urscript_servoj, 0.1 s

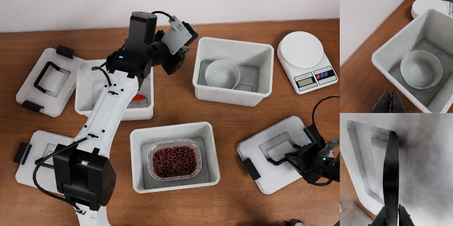R joints -38 87 38 -39 -37 23, 233 -303 45, 39 46 -80, -75 -35 -56, 6. L joints -17 119 108 -31 30 29, 510 -2 231, 46 -67 -58, -85 -53 -6, 0. Camera 82 26 913, 33 3 -94, -3 -100 -4
servoj([-0.6670, 1.5242, 0.6575, -0.6818, -0.6485, 0.3935]) # right
rq_move(236) # right
servoj([-0.2994, 2.0746, 1.8766, -0.5363, 0.5286, 0.4974]) # left
rq_move(255) # left

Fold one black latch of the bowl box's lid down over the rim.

servoj([-0.6660, 1.5066, 0.6739, -0.7136, -0.6393, 0.3953]) # right
rq_move(255) # right
